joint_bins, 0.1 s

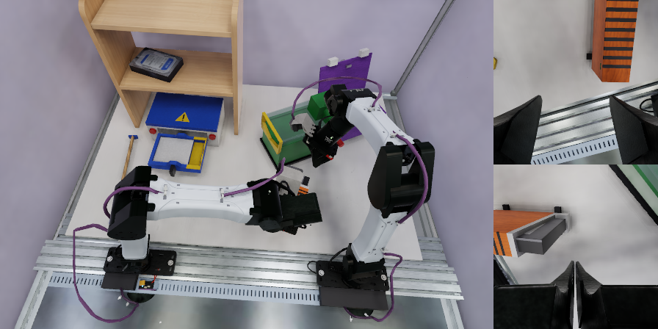R joints 11 107 89 -73 -26 -58, 306 -195 131, -10 43 -90, 92 -31 -24, 1. L joints -82 105 88 -56 -32 -60, 121 -74 145, 56 -18 -81, -29 -96 1, 72. Camera -180 0 888, 52 2 -85, 6 -100 2

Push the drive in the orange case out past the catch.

129 128 127 130 128 129 1 127 133 134 128 128 129 210
